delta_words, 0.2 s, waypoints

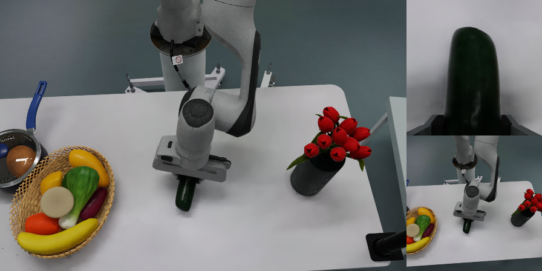R -35 926 355, -10 98 -17, -98 -7 18, 42. Camera 967, 1 88 47, 100 -1 0

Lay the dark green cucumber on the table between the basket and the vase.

R right 2 down 12 near 1 tipaway 0 close 5
